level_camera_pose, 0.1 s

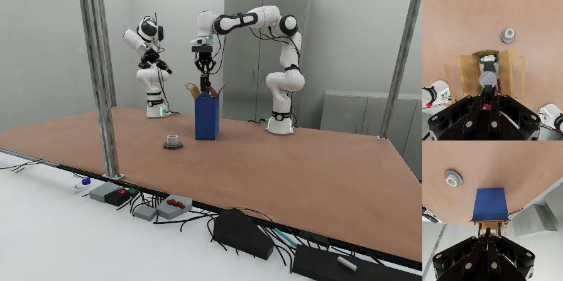R -258 84 1596, 76 64 -11, 15 0 99, 0. L -34 105 1566, 0 100 1, -98 0 21, 19. Camera 487, 0 32 95, 100 0 0
R436521649576564489515500599000 L491526642500600501402500521019

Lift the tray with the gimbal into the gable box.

L493533642500600499402500522000
